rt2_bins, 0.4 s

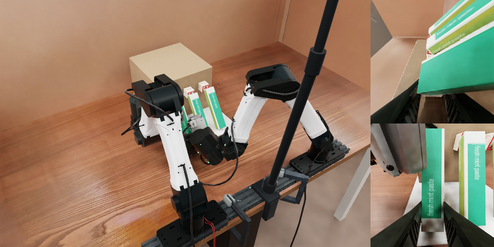R 315 75 49, 97 -3 -23, -4 -100 0, 34. L 421 75 134, 40 -92 -2, 0 2 -100, 32. Camera -428 527 844, 65 -39 -65, -52 -86 -1

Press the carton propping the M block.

0 128 127 128 128 128 128 255 129 128 127 128 129 129 255
